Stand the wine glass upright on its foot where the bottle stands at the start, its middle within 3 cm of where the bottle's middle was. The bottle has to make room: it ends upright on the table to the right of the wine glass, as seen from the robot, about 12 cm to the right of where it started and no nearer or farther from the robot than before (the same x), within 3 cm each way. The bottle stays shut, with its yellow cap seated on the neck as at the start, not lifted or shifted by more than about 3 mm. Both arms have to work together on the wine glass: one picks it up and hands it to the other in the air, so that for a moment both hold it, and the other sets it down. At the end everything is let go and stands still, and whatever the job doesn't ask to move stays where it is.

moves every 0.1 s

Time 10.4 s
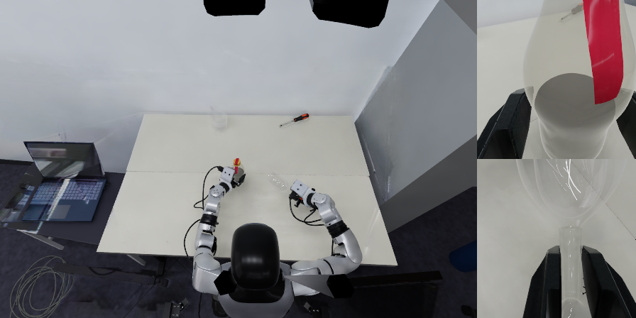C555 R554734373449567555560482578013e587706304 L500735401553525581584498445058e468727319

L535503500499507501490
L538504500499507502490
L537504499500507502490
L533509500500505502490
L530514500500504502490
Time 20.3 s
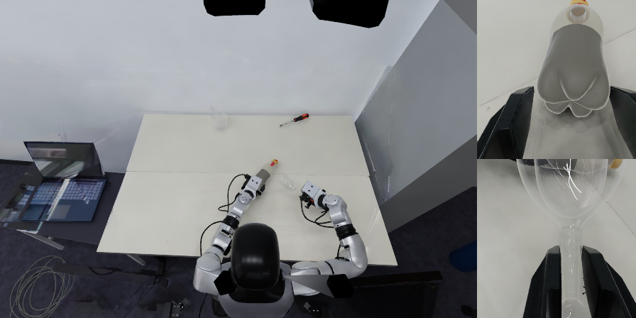C555 R563734371449566555560482578013e590704300 L522750397544540580585511448057e483727319

L481496471500512500500
L481494470501513499500
L480495470500513499500
L481494470500514498500
L479494470500514498500
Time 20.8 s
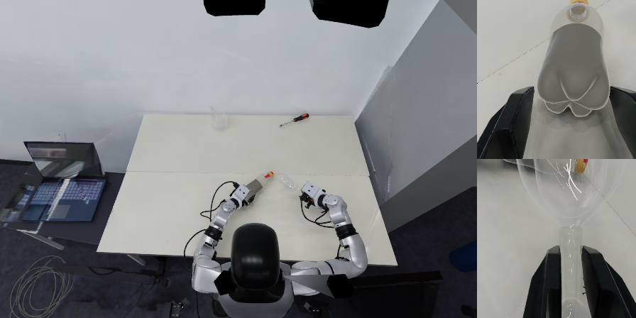C555 R563734371449566555560482578013e590704300 L511750384558541571573513433057e467733311

L475494473501514497500
L472494476501513497500
L470495479501513497500
L470495480501512497500
L478494488501508497500
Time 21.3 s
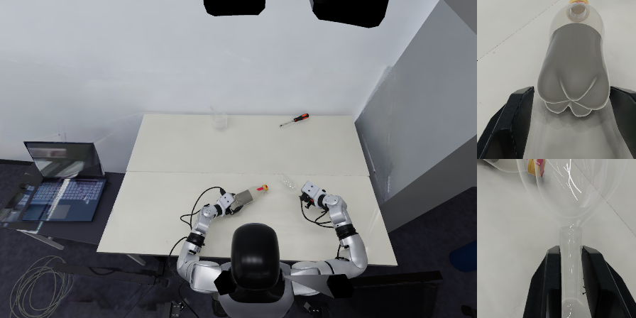C555 R563734371449566555560482578013e590704300 L499750372573541554555511417057e454731303

L479495491501506497500
L480495492501505497500
L478495492501504498500
L482495494501503498500
L484495496502502498500
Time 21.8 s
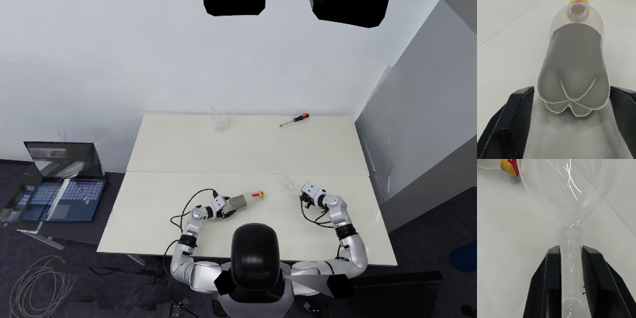C555 R563734371449566555560482578013e590704300 L493750367579541546546509412057e449729301

L486496497
L487496498502500498500
L487496498501500499500
L487496499
L488497499501499499500
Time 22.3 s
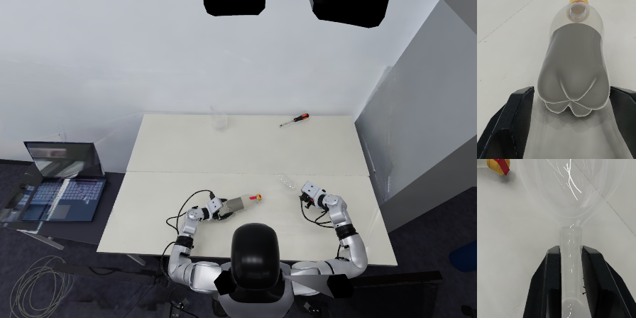C555 R563734371449566555560482578013e590704300 L490750365581541543543510410057e448728299

L488497498
L489497500
L491497501
L492497503
L492497503
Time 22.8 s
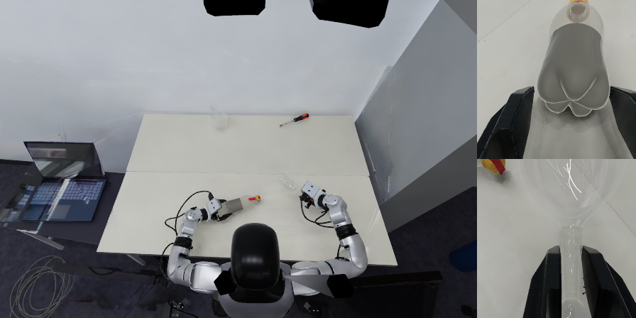C555 R563734371449566555560482578013e590704300 L489750364581540542542510410057e447728299

L492497503
L493497503
L493497503
L493497503
L492497503
L493497503
L494498502
L495498502
L495497502
L495497502
L495497502
L495497502
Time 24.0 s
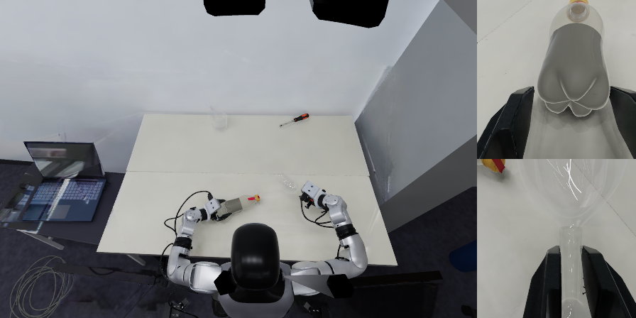C555 R563734371449566555560482578013e590704300 L488750364581540543543510410057e447728299

L495497502
L496498502
L497498502
L497498502
L497498502
L497498502
L497498502
L498498502
L498498501
L498499501
L498501502
L498500502501500499525
L498501501501500499525
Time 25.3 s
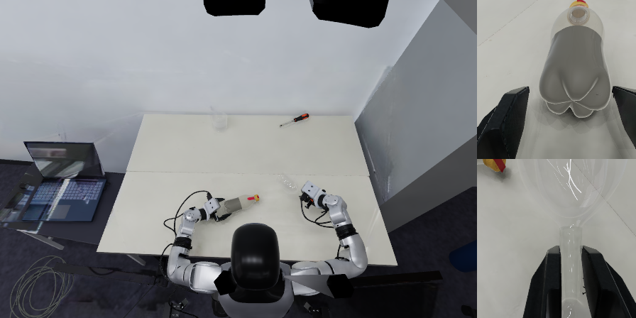C555 R563734371449566555560482578013e590704300 L488750365581539544543511410072e447728299

L498501500500500500515
L498502500
L498502500
L498502500
L498502500
L498499501498499503500
L499497501497498506500
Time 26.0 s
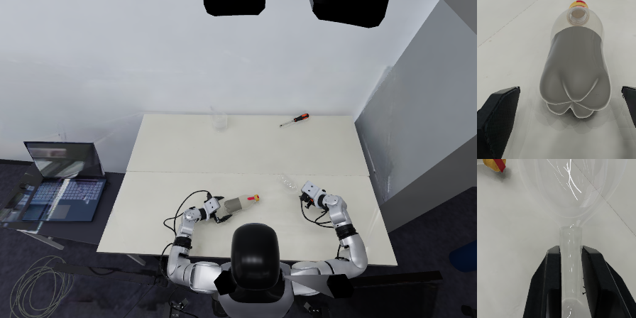C555 R563734371449566555560482578013e590704300 L488749365581540543543511410080e447727299

L501492501494498513500
L502488501493497518500
L503489501491497521500
L503492499490496522500
L504497500490496522500
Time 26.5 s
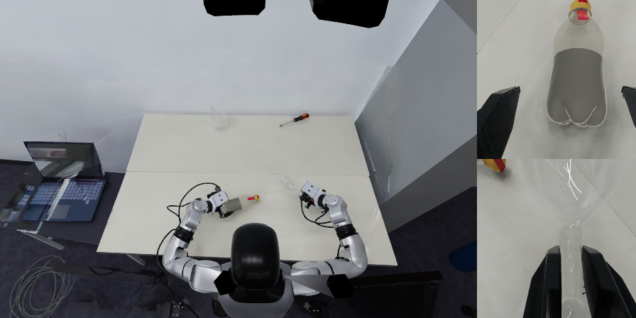C555 R563734371449566555560482578013e590704300 L490743366566563540541515410080e445720307

L504502499489495523500
L504507499489495523500
L504508499489495523500
L504507500490495523500
L503506500490494523500
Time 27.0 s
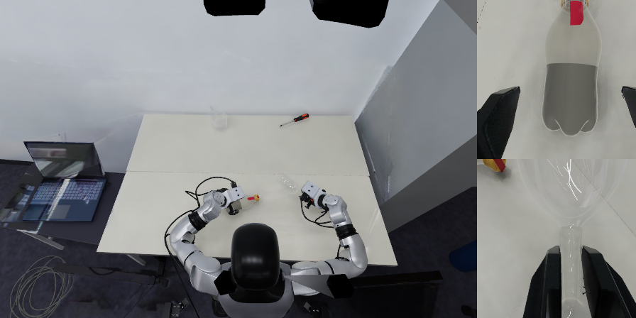C555 R563734371449566555560482578013e590704300 L496741366540585533537518409080e452710322

L501508501489493524500
L501507501489493524500
L500505503491493523500
L500504502492494521500
L498503502494495516500
